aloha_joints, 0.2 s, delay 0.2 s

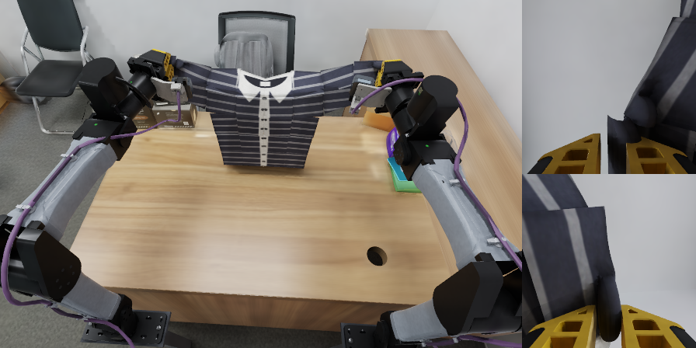R joints 5 89 84 11 -4 -91, 502 -273 448, 98 17 10, -10 0 99, 11. L joints -7 93 89 9 13 91, 507 230 450, 94 -34 8, 9 1 -100, 11. Camera -72 -22 818, 58 3 -81, 6 -100 0
[-0.127, 1.621, 1.545, 0.159, 0.224, 1.585, 0.12, 0.086, 1.561, 1.464, 0.198, -0.078, -1.582, 0.12]

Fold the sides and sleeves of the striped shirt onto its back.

[-0.127, 1.621, 1.545, 0.159, 0.224, 1.585, 0.00, 0.085, 1.564, 1.466, 0.192, -0.081, -1.581, 0.00]
